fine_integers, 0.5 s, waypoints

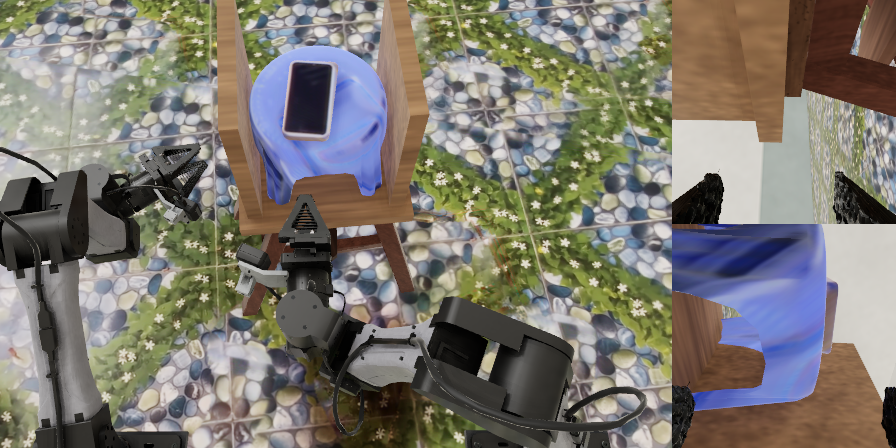R 322 28 578, 100 3 -2, 2 2 100, 93. L 513 241 424, 60 -80 -1, -2 0 -100, 57. Camera -4 -7 1288, 41 -1 -91, 0 -100 1
32186,2775,57786,11956,12555,12014,9330,51292,24118,42447,-6417,18627,-18564,5698

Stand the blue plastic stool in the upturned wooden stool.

31649,2391,59302,12243,12200,12079,9383,51293,24115,42459,-6397,18621,-18565,5650
